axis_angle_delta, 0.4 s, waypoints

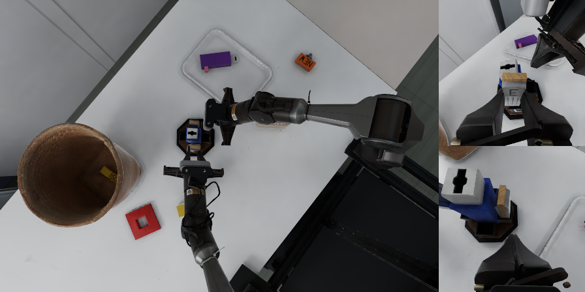R 439 -56 78, 42 33 -84, 60 -80 -1, 0. L 423 55 119, 61 -62 -49, -78 -57 -25, 26. Camera 335 44 938, 5 -6 -100, -77 -64 0

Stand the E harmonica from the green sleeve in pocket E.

right position: 0.0 0.0 0.0; rotation: -0.22 -0.28 -0.93 0.1
left position: -0.1 -0.4 -0.3; rotation: 0.62 0.65 -0.44 0.7; gripper: 0.0
